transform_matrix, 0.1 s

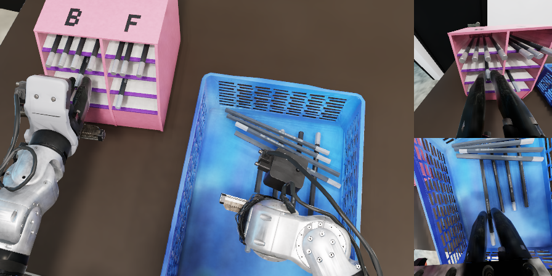R 311 7 59, 37 16 -92, 7 -99 -14, 7. L 395 288 123, 95 16 -26, 16 -99 1, 7. Camera 77 0 730, 43 14 -89, 30 -95 0
right matrix: 0.926 0.072 0.371 0.311 0.015 -0.988 0.156 0.007 0.378 -0.139 -0.916 0.059; gripper: 0.007
left matrix: 0.251 0.163 0.954 0.395 0.052 -0.986 0.155 0.288 0.966 0.011 -0.257 0.123; gripper: 0.007

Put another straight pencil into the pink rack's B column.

right matrix: 0.899 -0.025 0.436 0.326 -0.110 -0.979 0.171 0.025 0.423 -0.202 -0.883 0.085; gripper: 0.000
left matrix: 0.258 0.163 0.952 0.398 0.050 -0.987 0.156 0.286 0.965 0.007 -0.263 0.124; gripper: 0.020
